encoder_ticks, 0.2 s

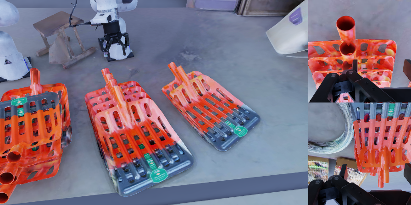R joints -4 -64 -7 -160 -3 126 -9, 346 -362 398, 49 -2 -87, 0 100 -2, 88. L joints -7 -42 -15 -171 -4 144 -21, 340 209 209, 27 3 -96, -6 100 2, 73. Camera 1268 -22 809, -65 31 -69, 40 92 4
2007,1322,1971,224,2011,3481,1946,88,1964,1576,1883,104,2005,3688,1809,73

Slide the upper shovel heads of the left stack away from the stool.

2007,1322,1971,224,2011,3481,1946,88,1956,1683,1849,120,1988,3751,1761,73
